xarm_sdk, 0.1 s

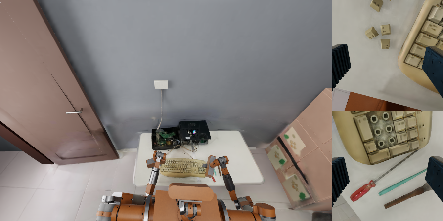R 424 -258 114, 25 0 -97, 93 -26 24, 70. L 435 196 92, 9 3 -100, 35 -94 0, 71. Camera -105 76 1374, 70 3 -71, 5 -100 0
right.set_servo_cartesian([423.7, -258.3, 114.4, 166.2, -4.0, 75.2])
right.set_gripper_position(678)
left.set_servo_cartesian([434.8, 195.5, 91.8, 179.8, -5.6, 20.4])
left.set_gripper_position(682)

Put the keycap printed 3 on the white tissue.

right.set_servo_cartesian([439.7, -226.2, 104.3, 175.6, -0.4, 85.4])
right.set_gripper_position(677)
left.set_servo_cartesian([436.2, 191.9, 77.9, 180.0, -4.7, 20.8])
left.set_gripper_position(678)
